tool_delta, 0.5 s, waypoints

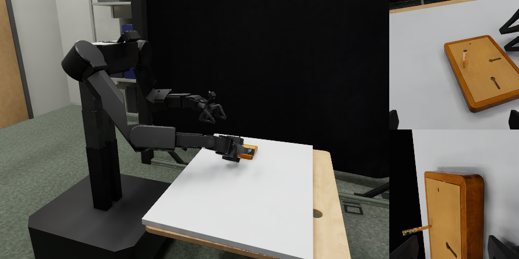R 199 539 1199, 54 46 70, -21 88 -42, 56. L 122 466 1427, 69 38 -62, -67 -1 -75, 89. Camera 581, 0 34 94, 100 0 0

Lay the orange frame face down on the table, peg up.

R506473442497499497501 L500500500500500500501
